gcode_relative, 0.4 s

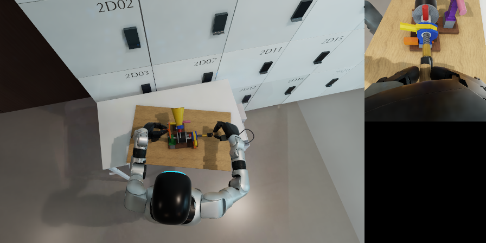R 355 -176 96, -8 70 -71, 99 16 5, 15, tips -26 75 134, -25 95 126, -55 42 57. L 346 76 115, 18 -98 -3, 74 15 -66, 13, tips 24 71 127, 29 93 125, 56 43 50. Camera -14 -21 1181, 36 2 -93, 8 -100 1

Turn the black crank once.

T1 G91 G1 X-12.5 Y-3.1 Z-10.2 A0.0 B-0.1 C0.0 S0.0
T2 G91 G1 X0.0 Y0.0 Z0.0 A0.0 B0.0 C0.0 S0.0
